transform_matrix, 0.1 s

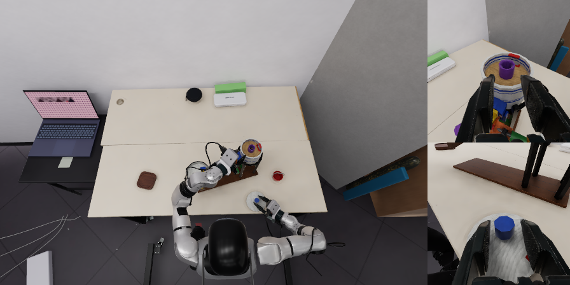R 220 -169 39, 63 73 -27, 76 -64 5, 36. L 358 -70 309, 65 -71 -25, -74 -67 -1, 30. Camera 20 39 1116, 44 0 -90, -2 -100 -1
right matrix: 0.140 0.764 0.630 0.220 0.234 -0.643 0.729 -0.169 0.962 0.046 -0.269 0.039; gripper: 0.036
left matrix: 0.163 -0.740 0.653 0.358 -0.191 -0.673 -0.715 -0.070 0.968 -0.008 -0.251 0.309; gripper: 0.030

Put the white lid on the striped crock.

right matrix: 0.139 0.763 0.631 0.221 0.237 -0.644 0.727 -0.169 0.962 0.049 -0.270 0.039
left matrix: 0.171 -0.747 0.643 0.350 -0.189 -0.665 -0.722 -0.064 0.967 0.002 -0.255 0.311
